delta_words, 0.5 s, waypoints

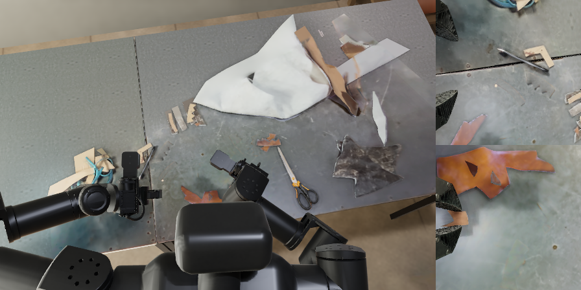R 60 1252 349, -16 98 13, 54 -2 84, 21. L -246 1187 310, -1 95 30, 100 0 2, 70. Camera 1297, 0 93 38, 100 0 0

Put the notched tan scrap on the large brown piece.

R left 16 down 14 near 48 tipnear 1 cw 4 tipleft 1 close 21 L up 1 cw 1 open 1
